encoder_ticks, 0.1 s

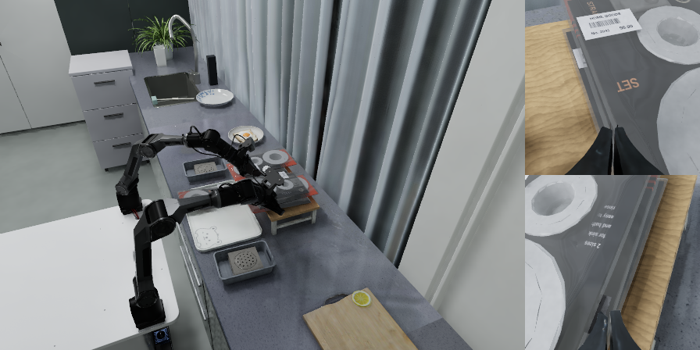R joints 1 102 -95 34 48 -25, 481 -200 185, 63 42 -65, 36 -90 -24, 0. L joints -37 120 -125 12 50 -28, 487 -34 184, 69 -33 -64, -33 -94 12, 0. Camera 84 -1063 977, 31 75 -59, 92 -38 0
2063,3214,973,2438,2590,1759,0,1628,3413,629,2187,2622,1730,0

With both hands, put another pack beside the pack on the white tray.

2070,3220,987,2445,2568,1748,0,1633,3408,657,2192,2599,1721,0
